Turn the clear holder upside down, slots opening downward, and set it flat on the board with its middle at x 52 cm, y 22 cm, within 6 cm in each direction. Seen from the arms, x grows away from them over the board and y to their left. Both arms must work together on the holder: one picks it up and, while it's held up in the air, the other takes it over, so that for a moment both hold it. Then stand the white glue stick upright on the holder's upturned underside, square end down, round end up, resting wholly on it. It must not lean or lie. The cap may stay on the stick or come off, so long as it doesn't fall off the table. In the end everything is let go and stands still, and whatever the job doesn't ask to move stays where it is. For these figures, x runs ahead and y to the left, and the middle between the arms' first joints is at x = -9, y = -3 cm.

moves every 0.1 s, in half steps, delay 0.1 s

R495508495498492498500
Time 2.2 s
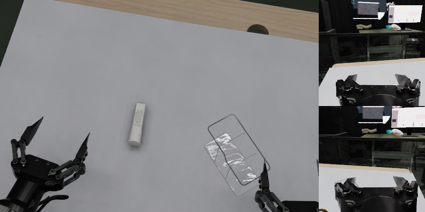C566 R557715320500526597600500500088e560693156 L460719336532528590594500467088e401693184

R492518489496484499500
R493532483491474498500
R490542478489468496500
R491544475489466494500
R492542477489468496500
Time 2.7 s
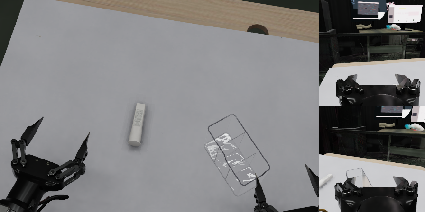C566 R553723315477533592597499525088e571688156 L460719336532528590594500467088e401693184

R499528486491480498500
R500522490493484497500
R494520489496482499500
R500520490496486499500
R500518492496488499500
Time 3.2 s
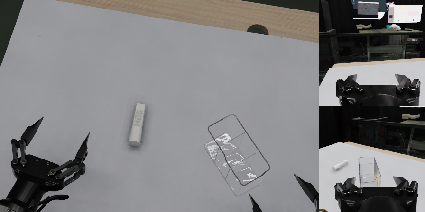C566 R551729311462538584591500542088e582684159 L460719336532528590594500467088e401693184

R499512494496490499500
R501512496497490496500
R499514494498490498500
R499514494496490499500
R499510496496492499500
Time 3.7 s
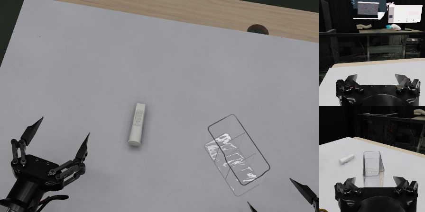C566 R550732310454541579586500550088e587682161 L460719336532528590594500467088e401693184

R500506498
R500504500
hold
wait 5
R496506513
R493512528
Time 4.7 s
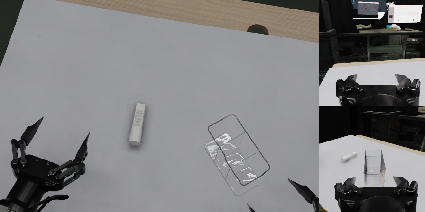C566 R549733310453542577585501552088e588683164 L460719336532528590594500467088e401693184

R486518543
R480522547
R484516534
R489514527
R489514527
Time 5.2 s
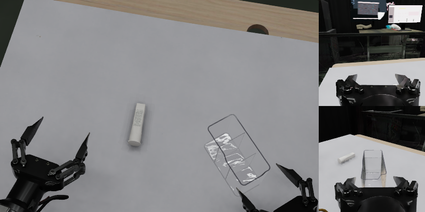C566 R545737319453542577585500552088e588690172 L460719336532528590594500467088e401693184

R486512525
R490510520
R493508516
R494506513
R494506511
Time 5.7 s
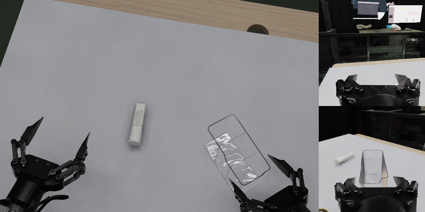C566 R543739324453542577585500552088e587694176 L460719336532528590594500467088e401693184

R494506511
R494508513
R496504511
R499502504502500500461
R500500502502500500461
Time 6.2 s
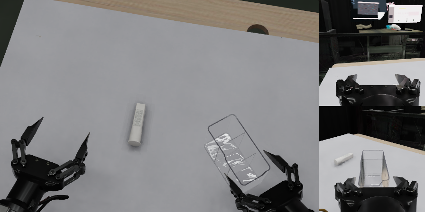C566 R541741326453542577585500552077e586696178 L460719336532528590594500467088e401693184

R500500500500500500471
R500500500500500500489
R500500500500500500489
R500500500500500500489
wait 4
R500490500 L506498501497500496500
R500478500 L513498502495500495500
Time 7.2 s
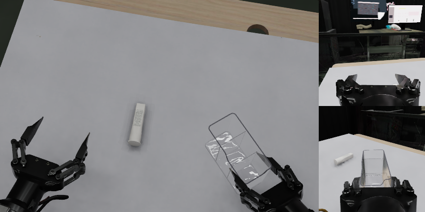C566 R541741326453542577585500552060e586696178 L460720336532529590594499467088e402694185

R500460502501500504490 L521492504492498491500
R499444506500502508490 L529490503490498488500
R496454511497506519490 L531484504491498485500e498514523
R494466513495508527490 L529486505491498485500e491514526
R494482513494510532490 L533488504489500486500
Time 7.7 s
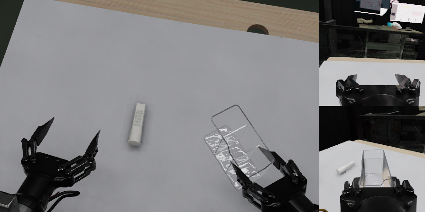C566 R540732327450539577586514549060e584697178 L466718337533534588594487469088e404697188

R499488516494512532490 L533488504489500486500
R497492517492512534490 L532484506489500486500e499518529
R499490516492512534490 L529486505489498486500e488514535
R499490516492514534490 L531486504491500487500
R499490516490514534490e479514506 L533488504490500488500
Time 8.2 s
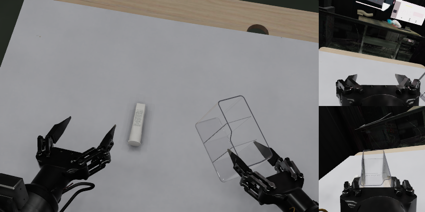C566 R539730331448529580582543537060e575702179 L474717337538539584592472472088e404701195

R499490516492512534490e487510507 L530488507489498486500e499518535
R497492515492510532490 L532484506491498485500e487514541
R495494515490512534490 L531488504490500488500
R499490516492512534490 L533488502489500486500
R499490516492512532490e491506506 L530486507491498485500e501514536
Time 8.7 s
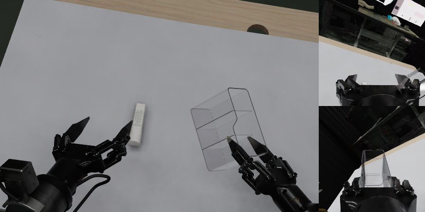C566 R537728334449520584567570524060e568706181 L482715338542544580588458478088e407706202

R501490516492514532490e501500504 L529488505490498488500e488512543
R495490515492512532490 L531490504490500490500
R493492516492512534490 L533488504489500486500
R495490515492512534490e493504505 L531488504489500486500e505512536
R501490516492512534490e509498502 L528490507489498486500e490508545
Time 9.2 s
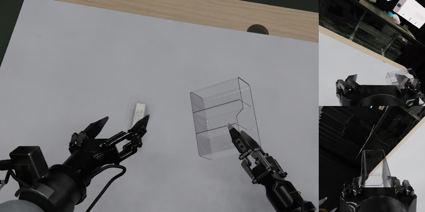C566 R537726339455511589541591510060e562709182 L490713338547547575581443485088e411710210

R497494515492510532490 L528490507490500488500
R495492515492512534490 L529492505490500488500
R495490515492512534490e494502503 L529490505490498488500e501508538
R499490515492512534490e511498502 L527492505489498486500e488504545
R494494513492510532490 L529492505490500488500
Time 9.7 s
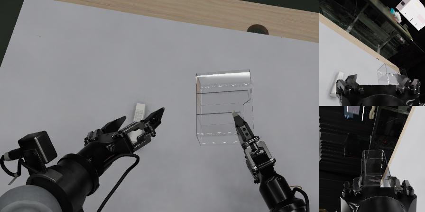C566 R536725342462506592515599500060e560709182 L497711339551548571574434491088e412712218

R492492514492512534490 L529494505488498488500
R495490515492512534490e497502505 L531490504489498486500e496504544
R499490515492512534490e511500504 L531490504489500486500e477498551
R494490513492510532490 L527494505490500490500
R491488516492512534490 L530492507490498488500
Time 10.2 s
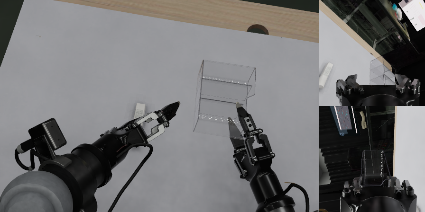C566 R535724345470503595483598491060e557710183 L504709340556549566566425500088e411713227

R493484516492512534490e491504508 L531492504487498486500e492500542
R497486515494510532490e511500506 L527492503490500488500e477494549
R496488509497506517490 L513496504495502497500
R495492507497504515490 L513498504495500495500
R495490507497506517490e519498504 L515498503495498493500
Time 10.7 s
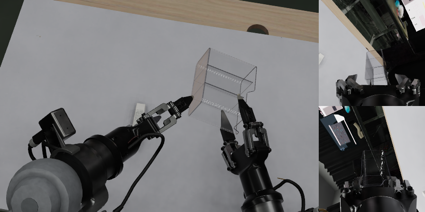C566 R534723348478503598458590488060e555711185 L510708340561549562558419507088e412714234

R499490506497506515490e530496507 L515496503495498493500e492496524
R495488505498504513490 L515496501495500495500e483494530
R495488507498504513490 L513498502495500497500
R495490507499504515490e516500507 L515498501493500493500
R499492504500502508490e532496508 L511498502495500495500
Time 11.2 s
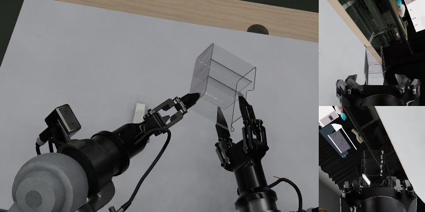C566 R533722350482503598447584488060e556711185 L514707340563549560554417512088e411713237

R498494502 L501498504e488496512
R498492502 Le486494511
R500492502
R500492500
R500494500
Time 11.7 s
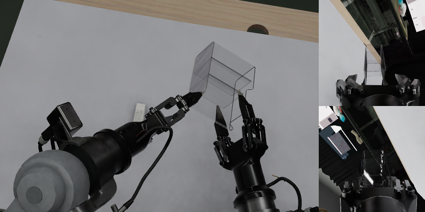C566 R533722350482503598447584487060e559711186 L514707341563550560554417513088e411713239

R500496500
hold
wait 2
L508506509
L515512515
L525524526
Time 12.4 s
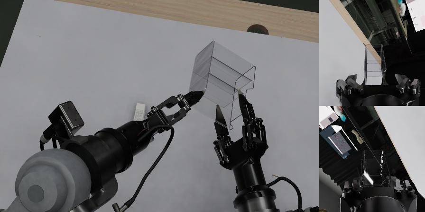C566 R533721350482503598447584488060e559711186 L515708342563549560554416512088e412713240

L530528531e508498533
L523522522e498496531
L516518517
L517516517
L516516517
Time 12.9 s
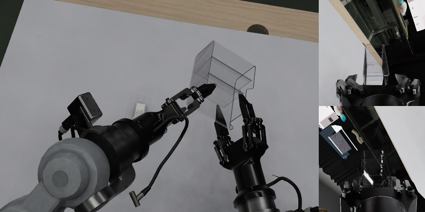C566 R533721350482503598447584488060e559711186 L521713348563549560554416512088e413713246

L515512513e496494523
L510510512e490492522
L508510511
L510510508
L510508508
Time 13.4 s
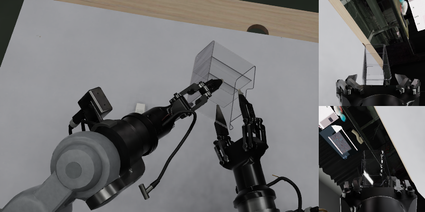C566 R533721350482503598447584488060e559711186 L524715351563549560554416513088e414712250

L510508508e495494517
L505506507e489492516
L500504502500500502460
L500502500500500500460
L500502500500500500471
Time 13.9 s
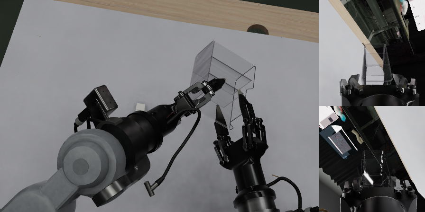C566 R533721350482503598447584488060e559711186 L525716352563549560553416512060e413712252

L498500500500500500489
L498500500500500500489
L500500500500500500489
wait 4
R500500500500500500528
R500500500500500500528
R500500500500500500521
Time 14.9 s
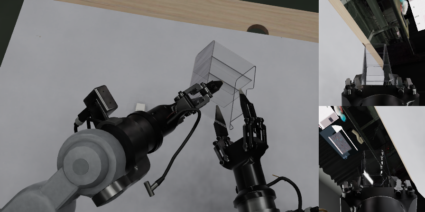C566 R533721350482503598447584488081e559711186 L525716352563549560553416512060e413712252

R500500500500500500506
hold
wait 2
R506500477
R509500453
R514500436500500498500
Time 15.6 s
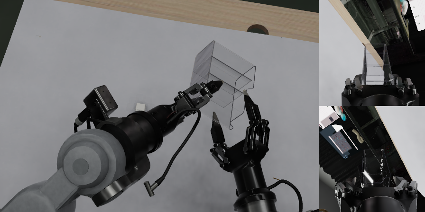C566 R533721345482503598447584488086e561709182 L525716352563549560553416512060e413712252

R515496430499500494500e529462437
R513496440499500494500e527466448
R508496466501498482500 L489504504501498506490e484492513
R505494483502498469500 L477506508502498510490e479488516
R504494491501498465500 L458506516506498519490
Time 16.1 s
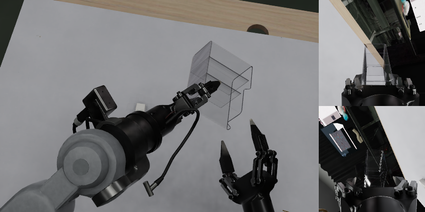C566 R536720334481505598459591488086e566702172 L522717353560551561556418513060e411711254

R500494492500496465500 L441506523509496527490
R499496496500498478500 L457502518508498519490
R499496496500498480500 L461502518506498519490
R499498496501498471500 L445508523507496525490
R502496498501498475500 L449504522508496521490
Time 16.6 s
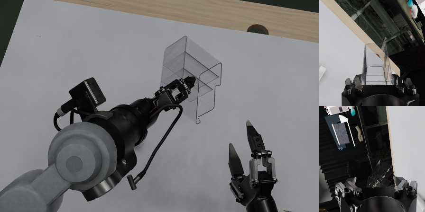C566 R537719332481510598487598488086e573700172 L507720358545560566573433511060e406707258

R499496496500496478500 L449506520506496523490
R501496496501496471500 L441510523507496527490
R500494498501498475500e510496500 L451504522506498523490e491492508
R500496498500498478500e506496501 L449508520506496523490e493494507
R502494498501498473500 L440510526507494527490
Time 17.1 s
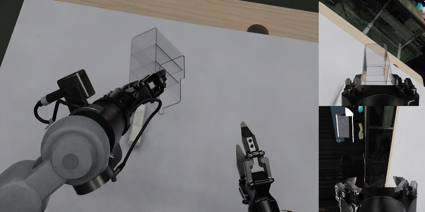C566 R537718332481514597508599488086e577698172 L495723363531564571585448510060e402704261

R502494498501498475500 L447510522506496523490
R499494496499498476500 L447508522506496523490
R499494496501498471500 L439512524507496527490
R500492498502498477500 L449510522506496523490
R500496498502498477500 L447510522504496524490
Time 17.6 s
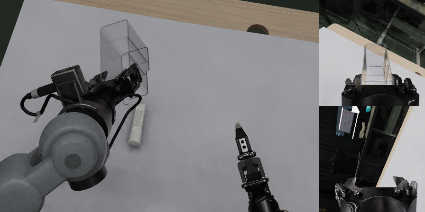C566 R537717331483517597533594489086e582696174 L479726369512565575594469512060e398702263

R502494498501496471500 L439510524505496528490e494496501
R499494496499498476500 L443508523506496523490e497500496
R500492498501498475500 L447518520506496521490
R499494496501496471500 L443526521505496526490
R502494498502498477500 L456522515504496520490
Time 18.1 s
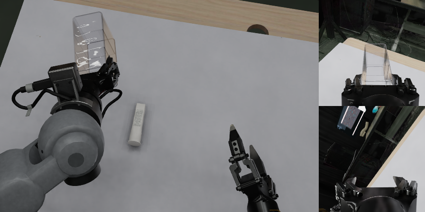C566 R538715330486521597556582490086e586694175 L465730375496561579599490514060e397700264

R497494496502498477500 L468524512503496514490
R499498496499498476500 L472528512503498514490
R500494498500496478500 L473530509502498512490
R498496498502498487500 L485516507503498506490e502506491
R500496498501498482500e500500502 L489516504501500506490e506508489
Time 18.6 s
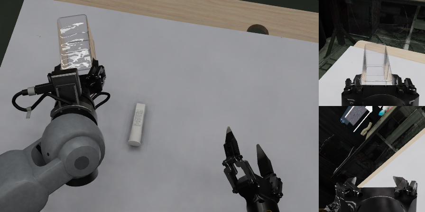C566 R538714329488523597571570492086e589693177 L459735377488559580599498515060e396700264

R501496496501498471500 L490520502
R500494498500498480500 L490516502501498504490
R497496496499496476500 L494506501
R501494496501496465500
R499492496501496463500
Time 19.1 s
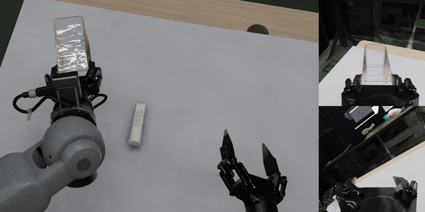C566 R539713329492525596586551494086e591692179 L458737378487558580599501516060e396701263

R499494496501496461500
R499492496501496461500
R497494494501496463500
R497492494501494463500
R499494494501496463500
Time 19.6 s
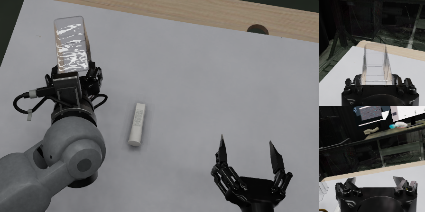C566 R539711327498526596599514498086e594691183 L458737378487558580599501516060e396701262

R502492498502496469500e501502508 Le504506491
R497496496499496476500 Le506508491
R500498498500500488500
hold
hold
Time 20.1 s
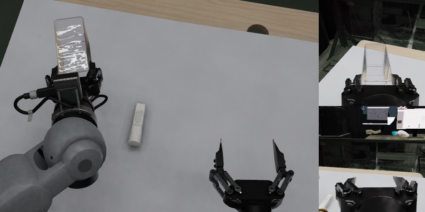C566 R539711327500526597600500499086e595691184 L458737377487558580599501516060e397701262

hold
hold
hold
hold
L500506500
L500510500
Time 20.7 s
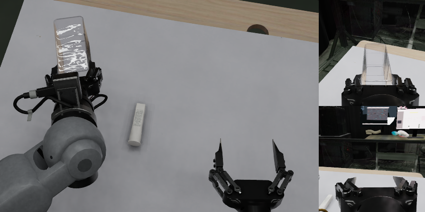C566 R539711327501526597600500499086e595691184 L458738378487558580599501516060e397702261

L500514500
L502514500
L502514498
L502514498
L500514500
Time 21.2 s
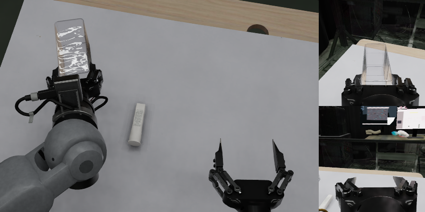C566 R539710327501526597600500499086e595691184 L458740378487558581599501516060e397702261

L500514500
L500518498
L500500500500500500490
L500500500
hold
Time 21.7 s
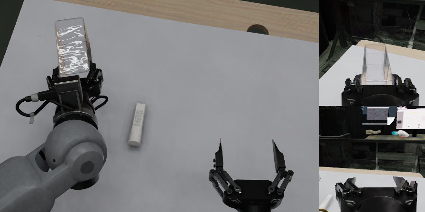C566 R539711327501526597600500499086e595691184 L458740379487557581599500516060e398702261

hold
L500502498500500500528
L500502498500500500528
L500502500500500500521
L500502500500500500506
hold
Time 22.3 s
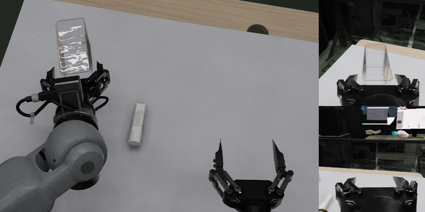C566 R539711327501526597600500499086e595691184 L458741378487557581599500516086e397702261

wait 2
L503488483
L505474464
L514468446
L519466439498504498500
L522470443e503514465
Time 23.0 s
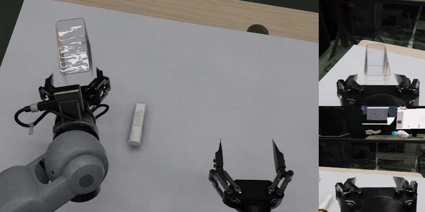C566 R539711327501526597600500499086e595691184 L460735369487558581599500516086e396703258

L535488449496508499489e512518467
L549508448491512498489
L548512454492514500492
L551516456492514500487
L556522453490514500488
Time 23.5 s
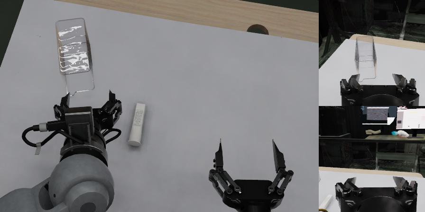C566 R539711327501526597600500499086e595691184 L469736358494562578600501506073e398705253

L558522452490516500492
L555520455489516498493
L547518460491514498494
L541514468494512499500
L534512473494510499500
